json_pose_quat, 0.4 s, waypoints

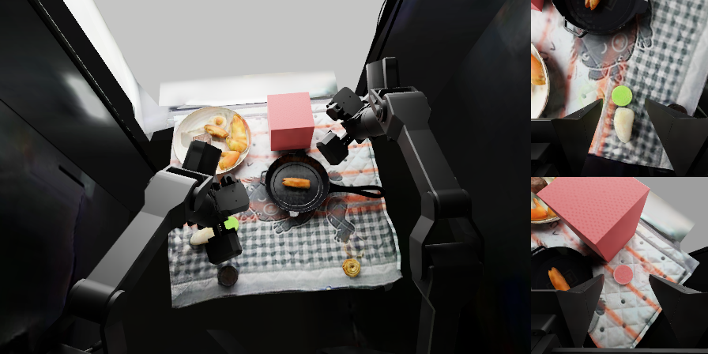R 554 -196 78, 37 32 -87, 66 -75 0, 66. L 371 71 56, 8 -26 -96, -96 -27 -1, 61. Camera 150 -5 765, 41 -2 -91, -8 -100 -1
{"right": {"position": [0.554, -0.196, 0.078], "rotation": [0.088, -0.905, -0.339, -0.239], "gripper": 0.066}, "left": {"position": [0.371, 0.071, 0.056], "rotation": [0.081, 0.790, -0.597, 0.112], "gripper": 0.061}}

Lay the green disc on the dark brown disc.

{"left": {"position": [0.371, 0.066, 0.022], "rotation": [0.076, 0.783, -0.608, 0.105]}}
